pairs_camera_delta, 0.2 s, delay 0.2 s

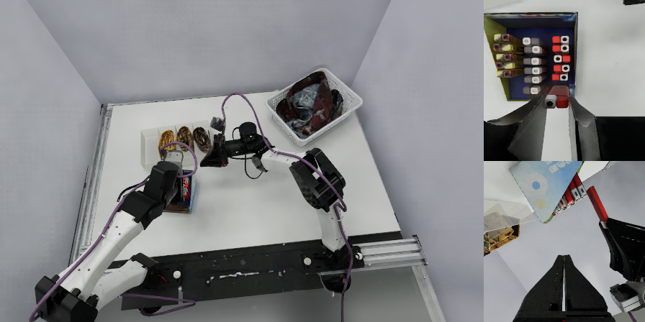R -135 4 952, -99 15 5, 4 52 -85, 0. L -214 90 905, 6 -26 96, 100 6 -4, 23. Camera 987, -2 -48 -87

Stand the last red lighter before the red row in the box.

L: position x=+1 y=+31 z=+58 rotation rx=-0.2 ry=+0.1 rz=+0.1 grip=-11
